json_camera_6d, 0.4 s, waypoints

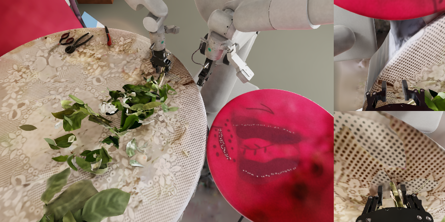R -23 -180 1005, 7 55 83, 89 34 -29, 33. L 143 -119 877, -9 51 85, -59 66 -46, 29. Camera 801, -6 -49 -87
{"right": {"position": [-0.023, -0.180, 1.005], "rotation": [0.442, -0.765, 0.469, 0.895, 0.336, -0.294], "gripper": 0.033}, "left": {"position": [0.143, -0.119, 0.877], "rotation": [0.800, 0.547, -0.245, -0.593, 0.662, -0.459], "gripper": 0.029}}

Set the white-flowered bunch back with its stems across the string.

{"right": {"position": [-0.023, -0.188, 0.996], "rotation": [0.442, -0.767, 0.465, 0.894, 0.337, -0.294], "gripper": 0.054}, "left": {"position": [0.143, -0.119, 0.877], "rotation": [0.800, 0.547, -0.246, -0.594, 0.661, -0.459], "gripper": 0.030}}
